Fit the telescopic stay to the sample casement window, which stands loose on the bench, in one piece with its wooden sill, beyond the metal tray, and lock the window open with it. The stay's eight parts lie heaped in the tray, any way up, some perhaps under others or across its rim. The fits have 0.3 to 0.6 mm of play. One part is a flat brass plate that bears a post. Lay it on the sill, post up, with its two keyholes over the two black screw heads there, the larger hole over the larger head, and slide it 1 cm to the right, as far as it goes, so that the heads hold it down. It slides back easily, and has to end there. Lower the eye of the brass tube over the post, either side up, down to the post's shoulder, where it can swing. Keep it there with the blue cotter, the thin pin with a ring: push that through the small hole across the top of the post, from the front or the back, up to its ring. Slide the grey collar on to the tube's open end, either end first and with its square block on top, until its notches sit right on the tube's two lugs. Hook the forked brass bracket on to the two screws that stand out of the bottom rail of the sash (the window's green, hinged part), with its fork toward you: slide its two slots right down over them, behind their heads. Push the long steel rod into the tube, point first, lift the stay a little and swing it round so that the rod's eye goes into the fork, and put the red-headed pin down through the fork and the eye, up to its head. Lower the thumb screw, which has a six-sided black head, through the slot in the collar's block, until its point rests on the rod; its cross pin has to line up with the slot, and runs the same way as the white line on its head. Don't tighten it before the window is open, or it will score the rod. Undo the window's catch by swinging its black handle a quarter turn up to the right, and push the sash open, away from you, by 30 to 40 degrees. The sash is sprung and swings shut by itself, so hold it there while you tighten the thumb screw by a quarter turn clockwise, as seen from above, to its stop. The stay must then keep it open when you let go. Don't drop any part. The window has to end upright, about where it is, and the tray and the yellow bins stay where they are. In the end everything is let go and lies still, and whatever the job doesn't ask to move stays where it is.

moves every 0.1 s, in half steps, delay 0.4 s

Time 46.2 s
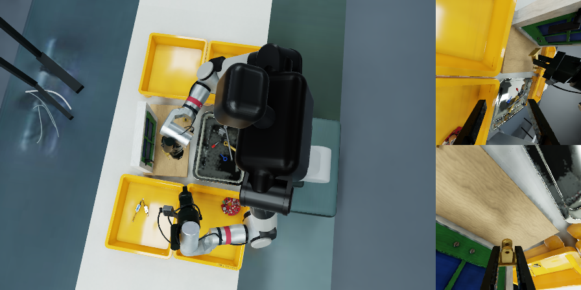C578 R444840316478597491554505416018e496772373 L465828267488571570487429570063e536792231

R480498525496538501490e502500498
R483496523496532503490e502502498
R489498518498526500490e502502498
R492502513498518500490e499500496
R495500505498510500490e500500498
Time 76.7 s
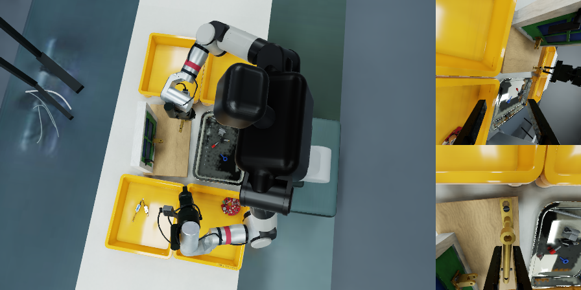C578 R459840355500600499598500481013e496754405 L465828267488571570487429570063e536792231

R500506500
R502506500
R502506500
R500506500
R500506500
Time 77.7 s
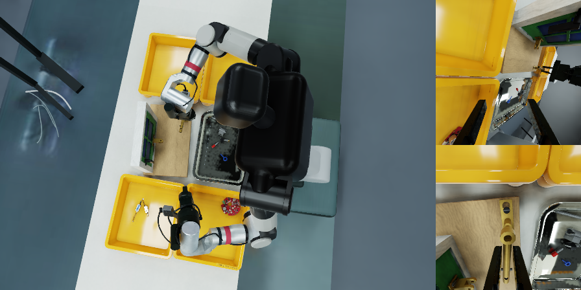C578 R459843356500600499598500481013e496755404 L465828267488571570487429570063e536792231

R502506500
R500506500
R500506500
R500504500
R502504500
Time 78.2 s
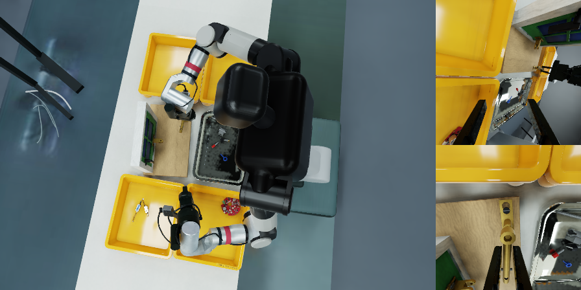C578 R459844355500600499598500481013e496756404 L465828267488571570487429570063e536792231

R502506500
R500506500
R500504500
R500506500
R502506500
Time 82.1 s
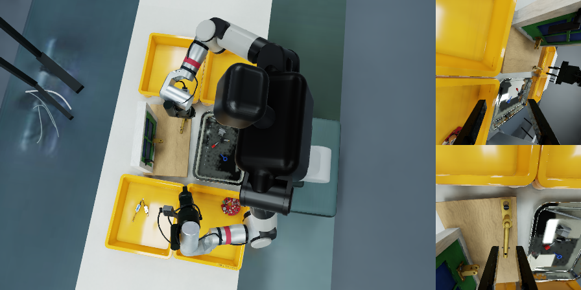C578 R460835355500600500599500485022e495751406 L465828267488571570487429570063e536792231

R526510474499456496500e491502481
R528510471501452494500e489504477
R530512469501448494500e488504475
R532512471499444492500e488504475
R534512473499442492500e490504475
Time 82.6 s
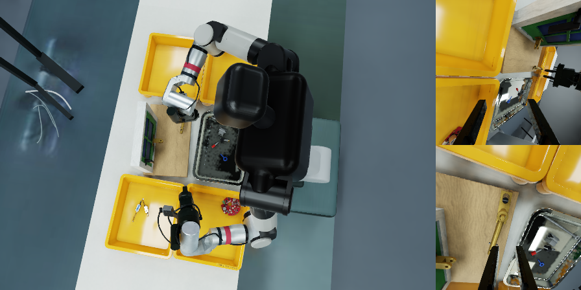C578 R465837350504600501599496516022e493752402 L465828267488571570487429570063e536792231

R536512472499440492500e490504473
R539512474499436492500e490502471
R539512476499436492500e490502471
R539512476499434490500e489502469
R539512478499434490500e489502467
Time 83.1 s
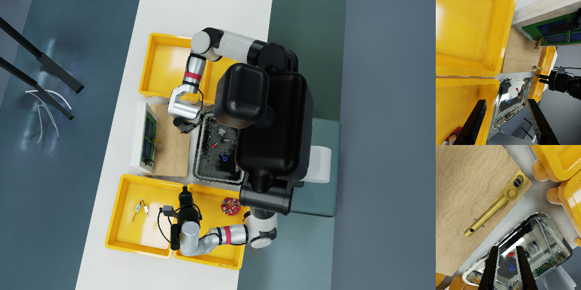C578 R473840344509600504577491563022e491753396 L465828267488571570487429570063e536792231

R538510482499434490500e491502469
R540510486498434488500e491502469
R539510488500436488500e491500469
R535510491500438490500e493500469
R533508493499440490500e494500473
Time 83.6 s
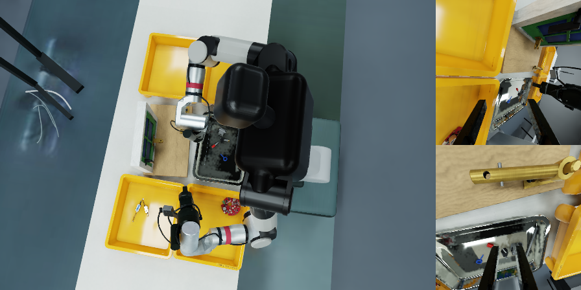C578 R483844338514599510525487596022e488754389 L465828267488571570487429570063e536792231

R532508495498442488500e494500475
R530508496500444488500e496500472
R526506498500448488500e496498474
R524506500500452488500e497498478
R520506501499456490500e497498480
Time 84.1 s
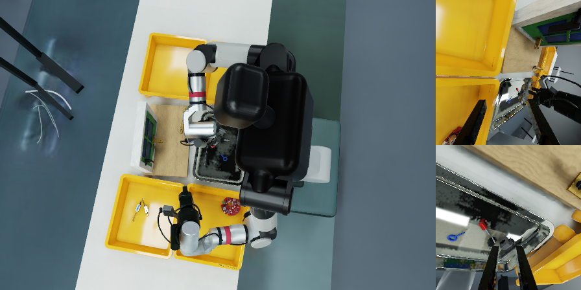C578 R493846336516597518465489593022e486754382 L465828267488571570487429570063e536792231

R519504503499460492500e497498482
R516504502501466492500e497498482
R514504500501472494500e499500482
R510502502501478494500e498500488
R507502503499482496500e499500492
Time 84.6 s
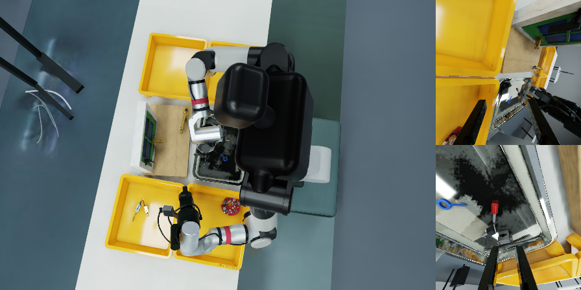C578 R499848336517595525426496567022e485754376 L465828267488571570487429570063e536792231

R504502499500490498500e499500494
R502500498e499500496
hold
hold
hold
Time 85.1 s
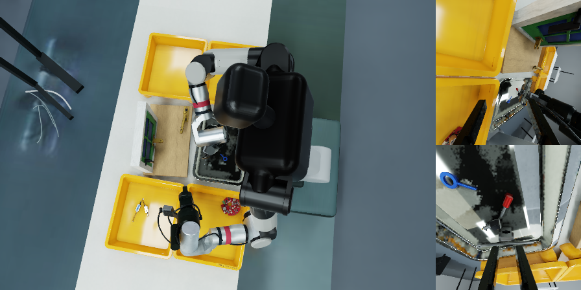C578 R502848337516595528413500550022e485753373 L465828267488571570487429570063e536792231

hold
R502512502500500500518
R505524503498500498518
R507524505498498498509
R505518505e517532516
R505518505e519538517
R507520505
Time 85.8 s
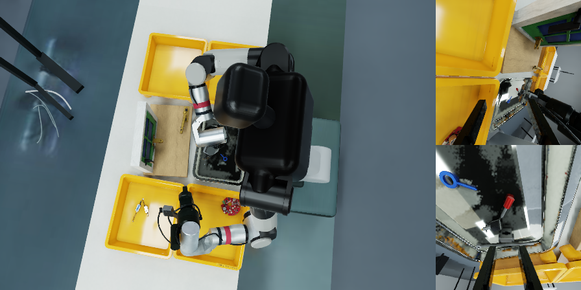C578 R502850337516595528413500549034e486754373 L465828267488571570487429570063e536792231

R503518506
R503514504
R502510502e514522510
R502508502e516524512
R504508501
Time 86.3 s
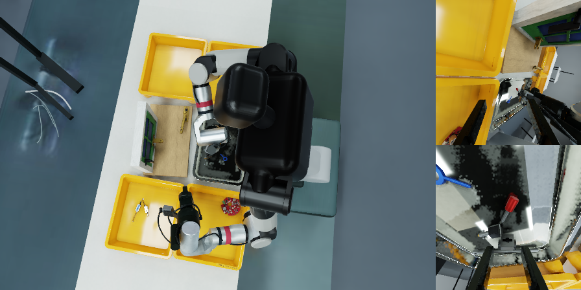C578 R503855339516595528412501548039e489760376 L465828267488571570487429570063e536792231

R500504502
hold
R500502500500502500461
R500502500500502500461
R500500498500500500477
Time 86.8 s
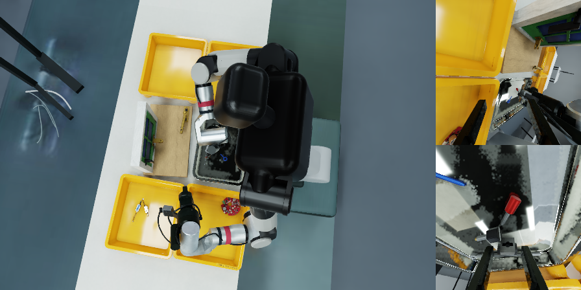C578 R504857339516595528412501548039e491764377 L465828267488571570487429570063e536792231

R500500498500500500477
R500500500500500500477
R500496500
R500490500
R500480500
R498472500
R498470500e498494514
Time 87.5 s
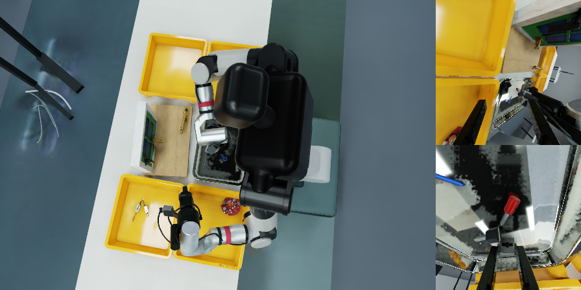C578 R504857339517595528413501548024e491764377 L465828267488571570487429570063e536792231

R498468502e498492514
R500482502
R498494500
hold
hold
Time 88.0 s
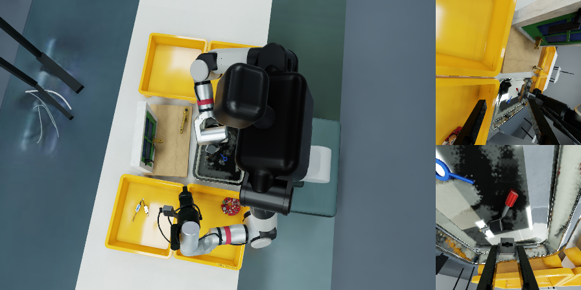C578 R504851339517595528413501548024e490762379 L465828267488571570487429570063e536792231

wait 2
R496498501500502502490e498498500
R490496501503504508490e498496500
R480494503504508516490e497496496
R474490502506512523490e495492495
R468488501506516529490e495490491
R461484498503518534490e492490489
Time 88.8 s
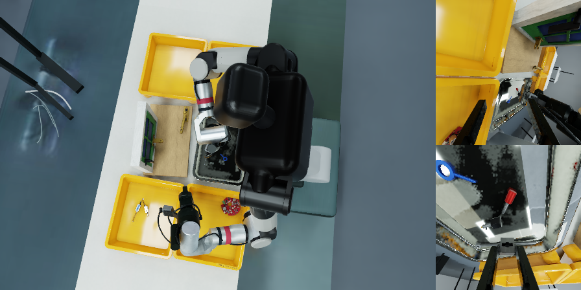C578 R503850339516595528413499550024e489761379 L465828267488571570487429570063e536792231

R457480496502520538490e492488489
R456476492500522540490e494490487
R456474488496522539490e494490487
R457472486492520538490e492488489
R461472486490520538490e494488487
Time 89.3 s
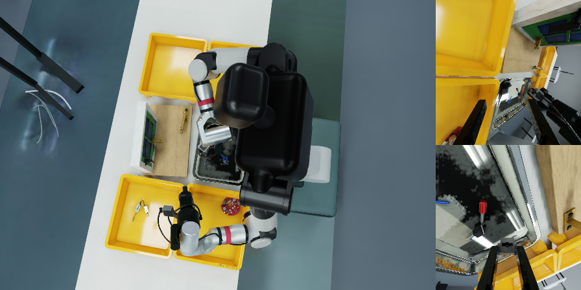C578 R494846339495595531426476562024e488759377 L465828267488571570487429570063e536792231

R467474485489518532490e494490487
R474476486490514526490e497492490
R480482489493510519490e497494492
R491490493496504511490e499498494
R496496499e500498498
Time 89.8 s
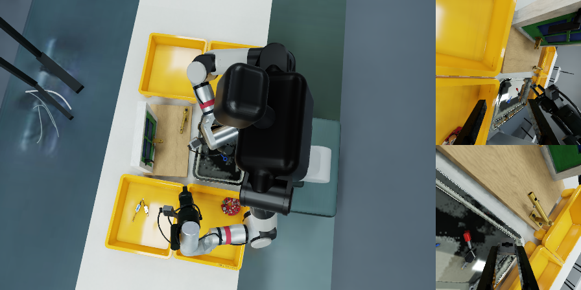C578 R483839336468590530454458578024e487756374 L465828267488571570487429570063e536792231

hold
hold
hold
hold
R498502498498502502490e502502500
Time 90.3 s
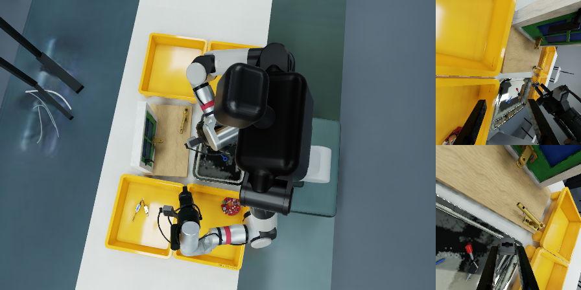C578 R479836335460587528464457583024e486755373 L465828267488571570487429570063e536792231

R489506494495506509490e504510501
R478512489490510514490e510520502
R469518484485512519490e515528504
R461520482482516525490e519536505
R459520484480520529490e523542503
R457518486478520532490e527544504
R458514490478520532490e529544504
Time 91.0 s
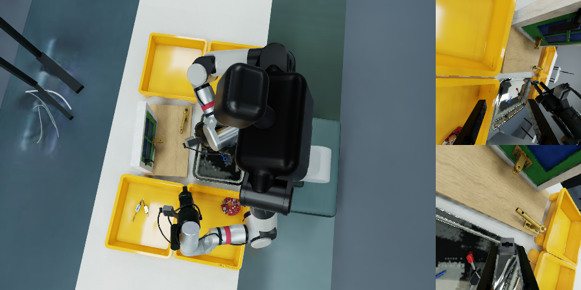C578 R475837333454585525472459587024e487758373 L465828267488571570487429570063e536792231

R461512494476520532490e533544503
R465510495477518534490e535544503
R474508500480518531490e536542501
R480504501482514529490e534538499
R484500502484512527490e531532501
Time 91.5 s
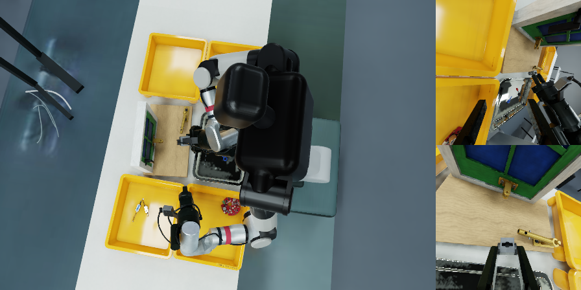C578 R463841329434572519498474596024e494768375 L465828267488571570487429570063e536792231

R490500503489508520490e526526500
R496500503492506513490e520518501
R498500502495504509490e512510500
Re506504499
hold
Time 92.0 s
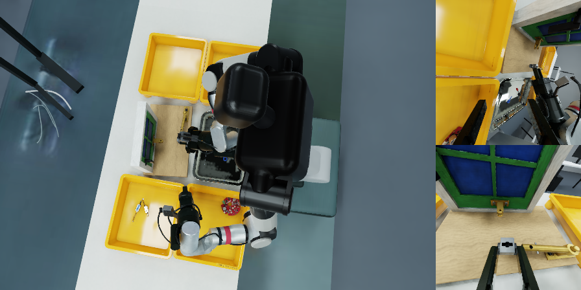C578 R456841329418554517516493598024e502778375 L465828267488571570487429570063e536792231

hold
hold
hold
R502500502
hold
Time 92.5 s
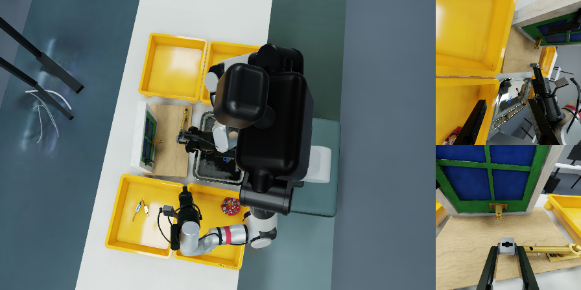C578 R455841330415550518518497598024e504780376 L465828267488571570487429570063e536792231

R501500504
R501500506500500502490e516512512
R501500506e520514513
R503502508
R499500508498500502490
R501500506
R503500506
R501500506
R501500506e516510510
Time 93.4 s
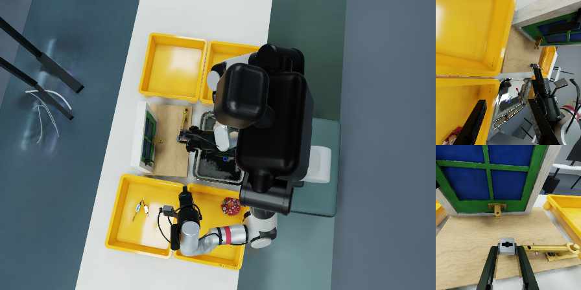C578 R456841331415549517518497598024e507782377 L465828267488571570487429570063e536792231

R501500506e520512509
R503502506
R499500506
R499498504
R499498506
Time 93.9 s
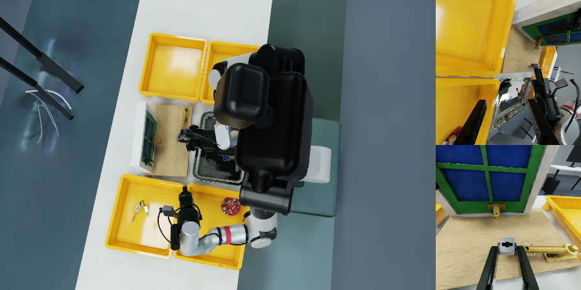C578 R456841332414548517518498598024e508783379 L465828267488571570487429570063e536792231

R501500506e513508506
R501500506e515510508
R501502506
R499500504
R501500506
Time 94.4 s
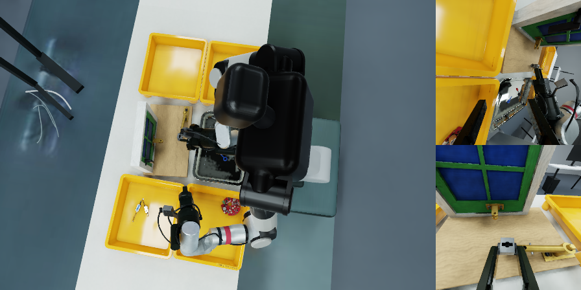C578 R456841333414549517518498598024e509783380 L465828267488571570487429570063e536792231

R501500506
R501500506
R501500506e515508508
R501500506e518510509
R501500508
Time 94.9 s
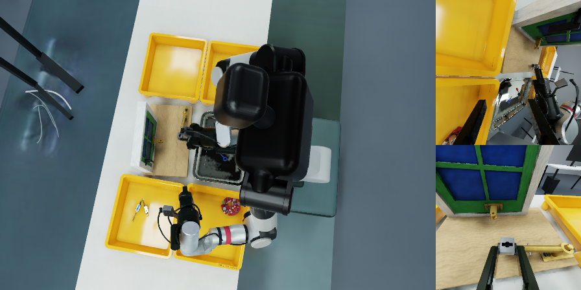C578 R456841334414549517518498598024e511784382 L465828267488571570487429570063e536792231

R501500506
R501500506
R501500506
R501500506
R501500506e515508506
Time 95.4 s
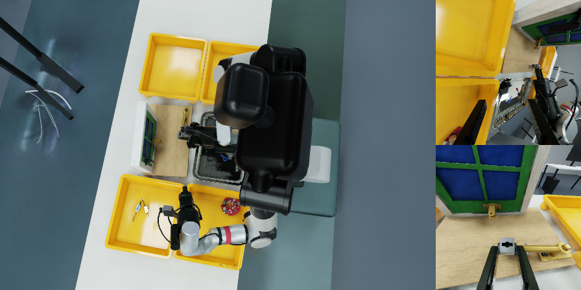C578 R457841335414549517518498598024e513785383 L465828267488571570487429570063e536792231

R501500506e517508507
R501500508
R499500506
R499500506
R501500506
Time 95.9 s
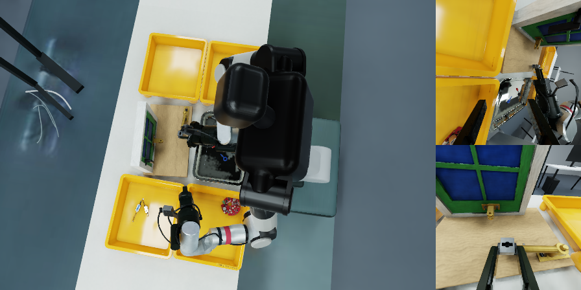C578 R457841336414549517518498598024e515786385 L465828267488571570487429570063e536792231

R501500506
R501500506
R501500506e515506506
R501500506e517508506
R501500508
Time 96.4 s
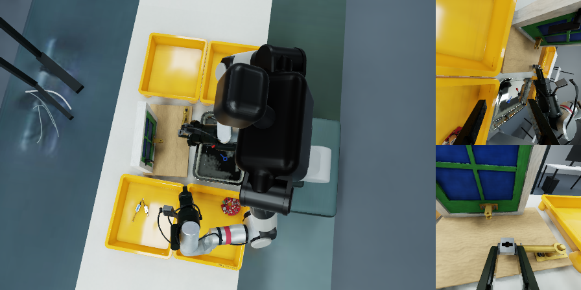C578 R457841337414549517518498598024e516786386 L465828267488571570487429570063e536792231

R501500506
R501500506
R501500506
R501500506
R501500506
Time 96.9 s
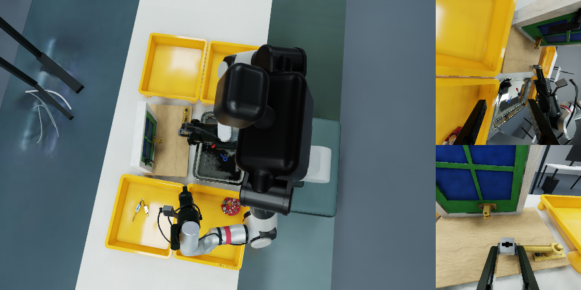C578 R457841338414549517518498598024e518787387 L465828267488571570487429570063e536792231

R501500506
R501500506e515506506
R501500506e515506506
R501500506
R501500506
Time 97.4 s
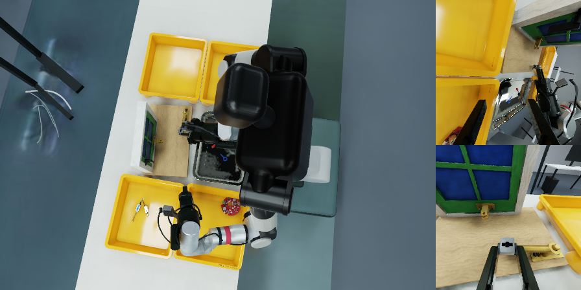C578 R457841340414549517518498598024e518787389 L465828267488571570487429570063e536792231

R501500506
R501500506
R501500506
R501500508
R501500506
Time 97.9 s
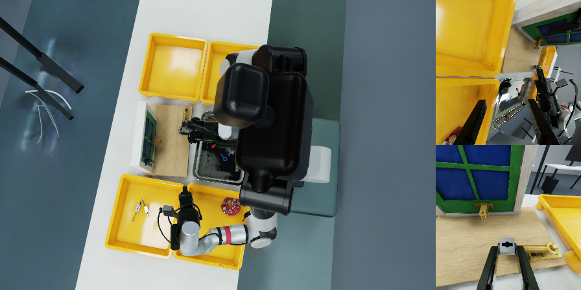C578 R458841341414549517518498598024e520787390 L465828267488571570487429570063e536792231

hold
hold
hold
hold
hold
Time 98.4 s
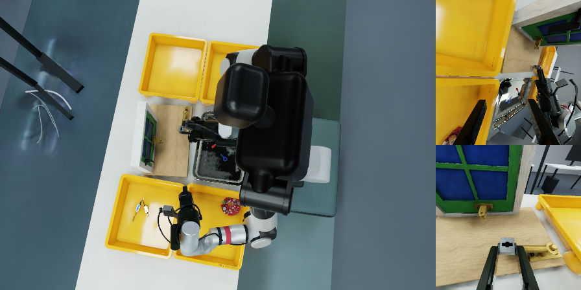C578 R458841341414549517518498598024e520787391 L465828267488571570487429570063e536792231

R500500500
hold
hold
hold
R500500500500500500514
R500500500500500500509
R500500500500500500506
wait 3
R506496497
R512494496
R525476494
R535458493
R527436494
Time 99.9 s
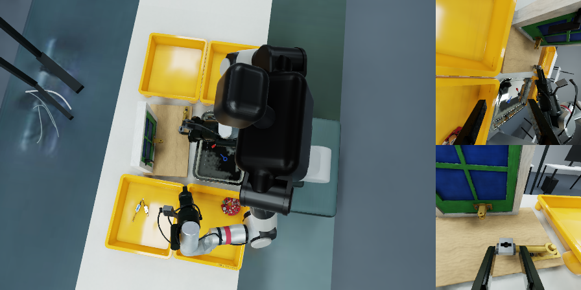C578 R458841342414549517518498598032e520787391 L465828267488571570487429570063e536792231

R518420497e515500516
R504448497e516504510
R502488502
hold
hold
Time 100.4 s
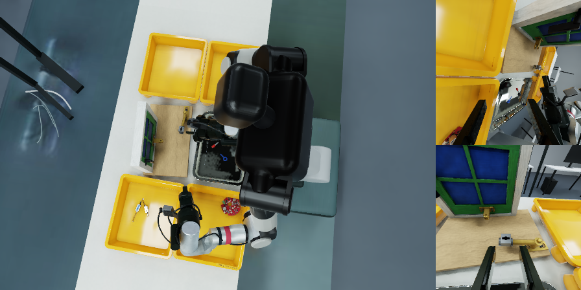C578 R464830340414549517518497598032e521787392 L465828267488571570487429570063e536792231

R500500500e500498502
R502510502499498494500e499498504
R505522505500498488500e496494511
R508530511500498484500e494492513
R512538512499498478500e492490515
R517544516498500474500e493488517
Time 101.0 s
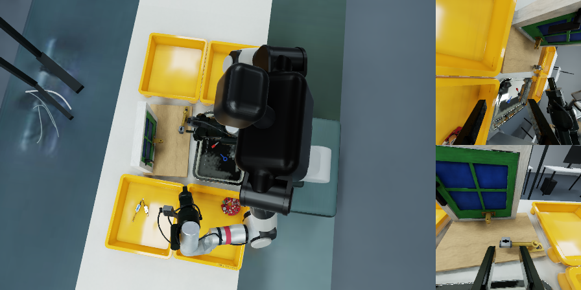C578 R465826340415550517518498598032e523787394 L465828267488571570487429570063e536792231

R521546517498500472500e491486520
R529550520495500468500e489484524
R536550521495500464500e490480528
R542546522494502462500e490480528
R548540521492504461500e490478528
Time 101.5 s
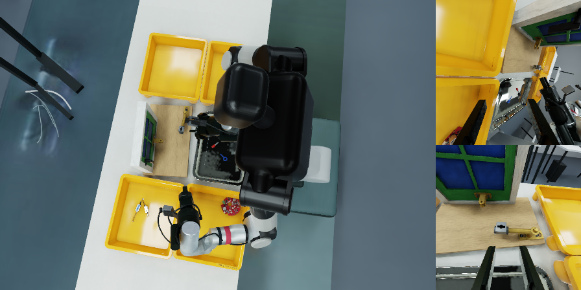C578 R469837343426566515516495599032e522785397 L465828267488571570487429570063e536792231

R554534522490506461500e490476528
R556528520490508461500e490476528
R559520517490508461500e490476526
R559510513488510463500e492474526
R558504511488512463500e492474526
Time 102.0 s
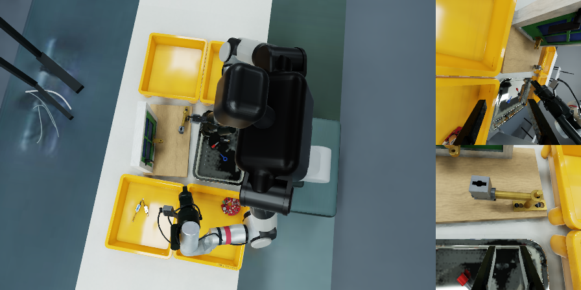C578 R482850349455589511516496599032e519780404 L465828267488571570487429570063e536792231

R558496507489514465500e493476521
R553488504489514467500e495476521
R549484501489514469500e495478519
R540482498490512473500e494478517
R536480497490512477500e496480515
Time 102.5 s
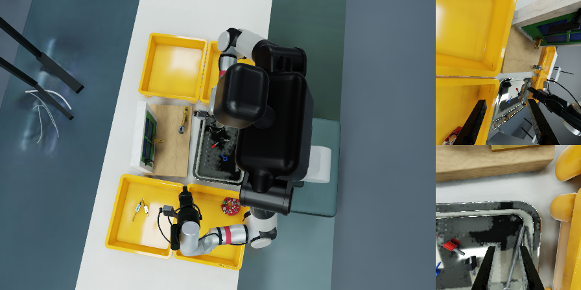C578 R499854352491600503524499597032e518773411 L465828267488571570487429570063e536792231

R530480496493512481500e498484512
R522482497494510485500e497486509
R514486496494506489500e497490507
R506492499497504494500e498494502
Re498498500
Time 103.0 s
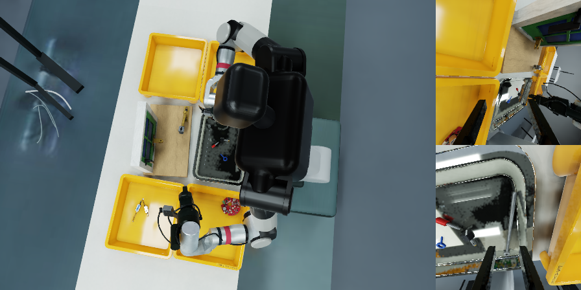C578 R512850352517598493535500593032e517768416 L465828267488571570487429570063e536792231

hold
hold
hold
hold
R502510500500500500491
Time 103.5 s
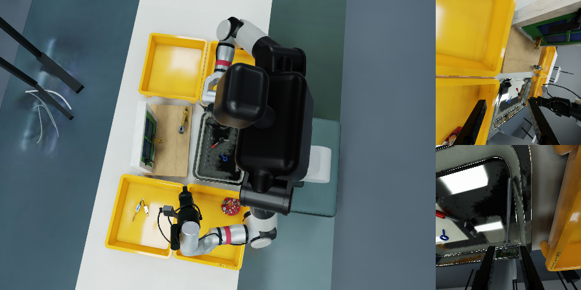C578 R515848352524597489540500592032e517766417 L465828267488571570487429570063e536792231

R502522500500500500491
R504528501500500500495
R504526501
R504526499
R504528499
R506524499
R508522499
R508520497
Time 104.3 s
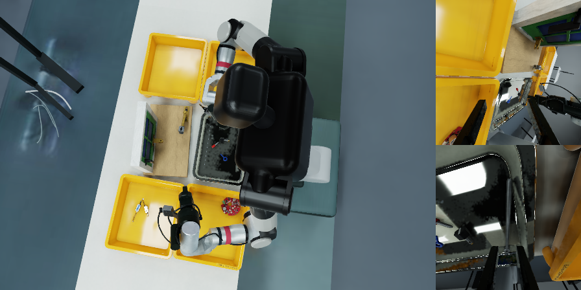C578 R514853352523597489540500592023e518768417 L465828267488571570487429570063e536792231

R508520497
R506514497
R506510497
R504510497
R504508497
